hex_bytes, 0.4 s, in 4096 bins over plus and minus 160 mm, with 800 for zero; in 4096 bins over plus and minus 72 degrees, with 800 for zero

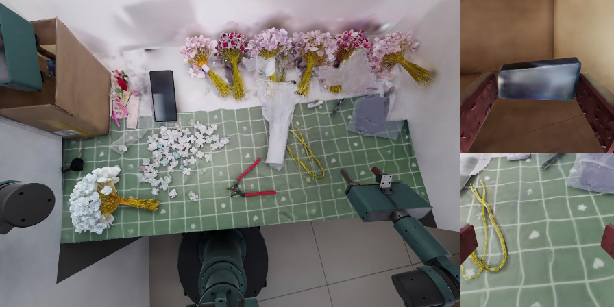R 394 552 59, -6 65 75, 100 3 5, 86. L -449 485 323, -3 96 27, -9 -27 96, 51. Camera 661, 4 98 20, 100 -4 0

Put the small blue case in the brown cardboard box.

8008008008008008000007A871BCB280080080077E
